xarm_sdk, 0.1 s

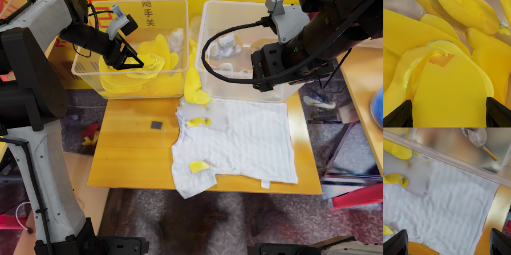R 328 -133 220, 34 10 -94, 28 -96 0, 71. L 512 202 81, 21 -67 -71, -85 -49 21, 62. Camera 48 9 551, 45 3 -89, 4 -100 -2
right.set_servo_cartesian([327.9, -133.2, 219.5, 179.9, -20.5, 16.6])
right.set_gripper_position(617)
left.set_servo_cartesian([511.8, 202.3, 80.9, 163.5, -42.2, -48.6])
left.set_gripper_position(536)

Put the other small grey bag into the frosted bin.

right.set_servo_cartesian([327.9, -133.2, 219.6, 180.0, -20.6, 16.6])
right.set_gripper_position(622)
left.set_servo_cartesian([517.9, 191.9, 84.5, 163.0, -45.1, -49.3])
left.set_gripper_position(505)
